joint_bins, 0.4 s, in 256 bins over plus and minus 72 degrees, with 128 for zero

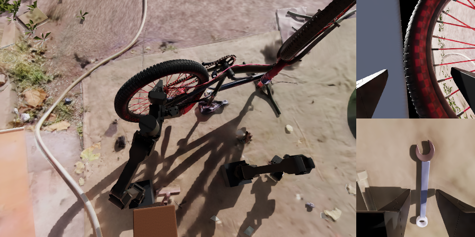R joints -94 119 53 -24 0 -127, -21 -613 14, -1 0 -100, 55 -83 0, 33. L joints -42 87 108 -17 -23 98, 375 67 648, 95 -32 6, 9 8 -99, 86. Camera 20 64 1237, 34 -6 -94, -19 -98 0

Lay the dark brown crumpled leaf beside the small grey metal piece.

134 107 128 108 127 148 221 128 128 128 128 128 128 254
